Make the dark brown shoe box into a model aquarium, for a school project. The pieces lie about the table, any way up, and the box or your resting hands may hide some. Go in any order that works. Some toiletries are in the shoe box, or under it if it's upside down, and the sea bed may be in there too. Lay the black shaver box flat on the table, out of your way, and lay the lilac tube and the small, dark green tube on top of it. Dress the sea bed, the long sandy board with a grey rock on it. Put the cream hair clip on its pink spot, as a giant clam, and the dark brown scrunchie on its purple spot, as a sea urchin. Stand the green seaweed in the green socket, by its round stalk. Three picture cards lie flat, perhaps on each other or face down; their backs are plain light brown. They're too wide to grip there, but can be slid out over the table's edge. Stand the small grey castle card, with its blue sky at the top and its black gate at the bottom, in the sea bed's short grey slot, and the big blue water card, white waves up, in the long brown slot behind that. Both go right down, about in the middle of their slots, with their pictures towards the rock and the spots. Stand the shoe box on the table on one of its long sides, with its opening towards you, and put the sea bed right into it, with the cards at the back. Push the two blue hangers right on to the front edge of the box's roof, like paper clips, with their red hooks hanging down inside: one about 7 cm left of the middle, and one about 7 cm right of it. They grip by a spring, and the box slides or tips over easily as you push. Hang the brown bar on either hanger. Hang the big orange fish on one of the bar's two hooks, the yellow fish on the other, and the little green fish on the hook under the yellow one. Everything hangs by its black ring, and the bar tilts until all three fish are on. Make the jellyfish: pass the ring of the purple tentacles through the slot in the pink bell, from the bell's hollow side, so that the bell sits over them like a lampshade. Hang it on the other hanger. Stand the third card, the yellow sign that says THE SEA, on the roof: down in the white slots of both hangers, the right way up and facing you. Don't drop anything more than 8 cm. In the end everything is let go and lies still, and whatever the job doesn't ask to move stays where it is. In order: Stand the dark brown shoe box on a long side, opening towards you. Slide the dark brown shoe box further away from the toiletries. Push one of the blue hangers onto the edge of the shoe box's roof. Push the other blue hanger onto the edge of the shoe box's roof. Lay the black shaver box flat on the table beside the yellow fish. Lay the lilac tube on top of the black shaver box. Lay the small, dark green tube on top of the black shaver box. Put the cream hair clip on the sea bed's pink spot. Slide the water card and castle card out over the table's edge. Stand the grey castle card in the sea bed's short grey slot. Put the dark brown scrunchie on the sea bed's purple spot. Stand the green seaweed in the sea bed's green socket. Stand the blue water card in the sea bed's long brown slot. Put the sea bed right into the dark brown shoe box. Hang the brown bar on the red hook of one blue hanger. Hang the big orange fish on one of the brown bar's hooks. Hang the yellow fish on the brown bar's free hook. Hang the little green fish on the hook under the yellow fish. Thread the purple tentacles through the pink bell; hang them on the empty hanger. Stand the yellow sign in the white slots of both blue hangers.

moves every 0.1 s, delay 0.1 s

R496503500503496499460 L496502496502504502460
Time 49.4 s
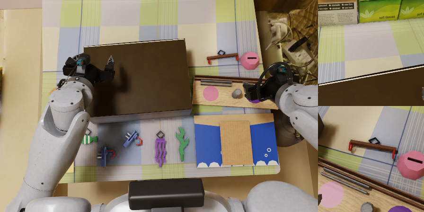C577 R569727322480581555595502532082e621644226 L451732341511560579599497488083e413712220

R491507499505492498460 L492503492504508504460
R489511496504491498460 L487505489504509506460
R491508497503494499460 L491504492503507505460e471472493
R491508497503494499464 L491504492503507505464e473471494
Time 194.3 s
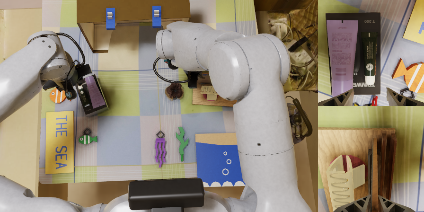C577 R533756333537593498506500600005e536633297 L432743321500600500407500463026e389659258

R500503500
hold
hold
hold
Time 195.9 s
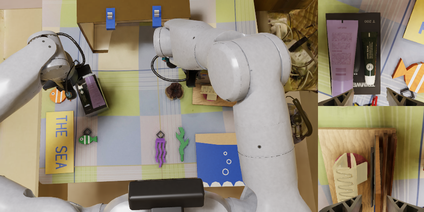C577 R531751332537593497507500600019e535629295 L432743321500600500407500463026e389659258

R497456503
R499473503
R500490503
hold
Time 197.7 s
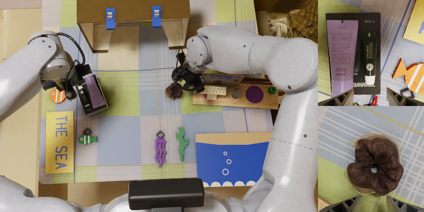C577 R517765327478597488454501589019e567645299 L432743321500600500407500463026e389659258

hold
hold
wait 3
R498503499500500500540
R496507498500500500540
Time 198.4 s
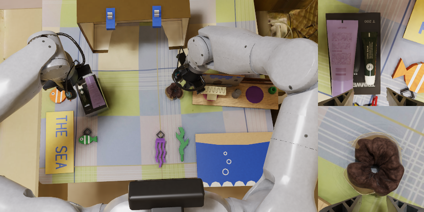C577 R517766327477597488454500589026e568646299 L432743321500600500407500463026e389659258

R494509497500500500540
R493509496500500500529
R493509496500500500517
R493509496500500500506
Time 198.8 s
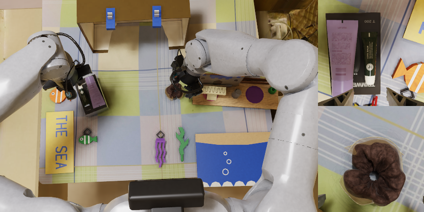C577 R515769326477597488454500589078e566648299 L432743321500600500407500463026e389659258

R493509496
R493509496
R494511496
R495513496
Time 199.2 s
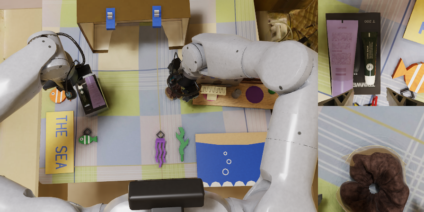C577 R513773325477597489455499589081e565651300 L432743321500600500407500463026e389659258

R496511497
R497509498
R497508498
R497505498499499500460
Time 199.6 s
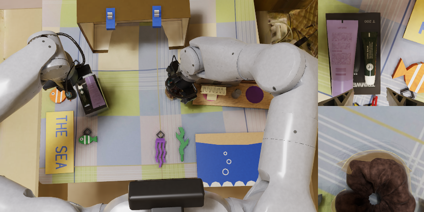C577 R512777325477597489455499589081e563654300 L432743321500600500407500463026e389659258

R498502499499499500460
R499501500500500500460
R499500499500500500460
R499500498500500499460
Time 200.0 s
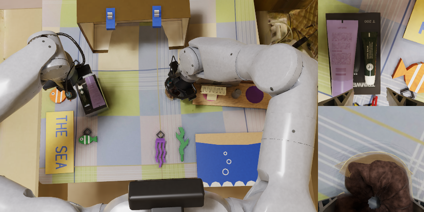C577 R511778324477596488454500589048e562655300 L432743321500600500407500463026e389659258

R499500499500500499460
R498500499500500500460
R499492499
R499484499
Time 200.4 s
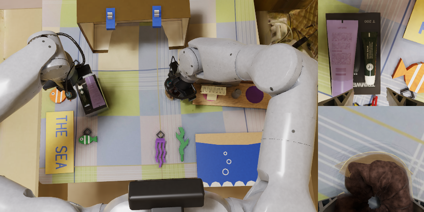C577 R511777324477597488455500589048e563654300 L432743321500600500407500463026e389659258

R500471501
R500462501
R500453502
R500449502
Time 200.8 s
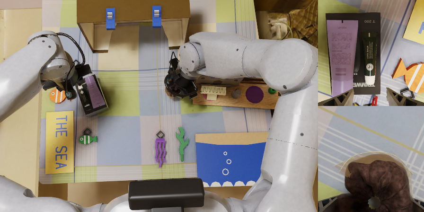C577 R511766323477597488454501589048e566645299 L432743321500600500407500463026e389659258

R500448503
R500448503
R500468503
R499489503
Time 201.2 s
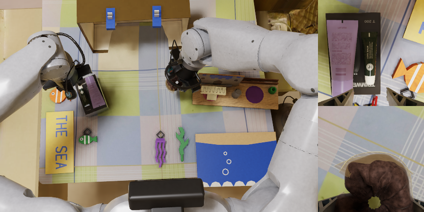C577 R511747324477597488454500589048e570633296 L432743321500600500407500463026e389659258

hold
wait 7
R513500508501500500490e506500498
R546500527503503501490e522501492
R591499544506507500490e541502482
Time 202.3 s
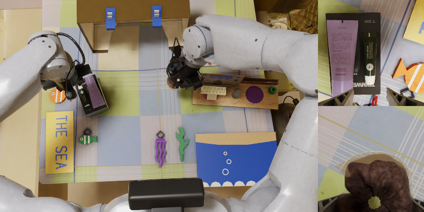C577 R515745326477597489454499589048e573632294 L432743321500600500407500463026e389659258

R626500542506510499490e552504474
R638502524504510498490e552506469
R625504504502508496490e544508470
R583503494500506497490e529506478
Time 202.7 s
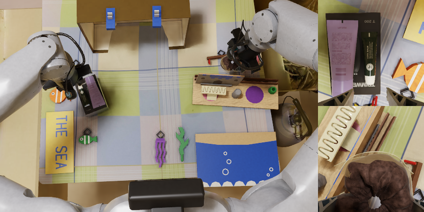C577 R562746340478598496461495592048e589633286 L432743321500600500407500463026e389659258

R535500497500504500490e513503490
R508499501
R501499501
hold
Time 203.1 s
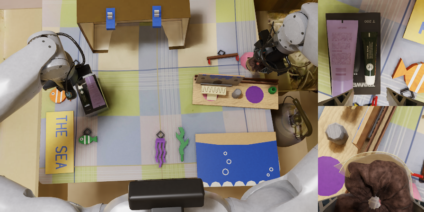C577 R576747339479598497465495594048e596636282 L432743321500600500407500463026e389659258

hold
R507521485499497501490e505511498
R517560451495491503490e514531495
R519570434491490504490e516537493
R510540456493497502490e510521495
R502510489
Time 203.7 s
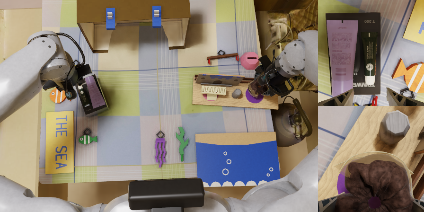C577 R582766323477597489455500589048e600644280 L432743321500600500407500463026e389659258

hold
hold
hold
R500505501
R500511501
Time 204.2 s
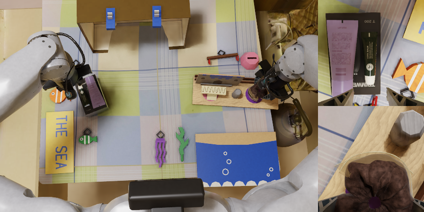C577 R582767322477597488455500590048e600645280 L432743321500600500407500463026e389659258

R500515500
R499515500
R499513499
R499511499
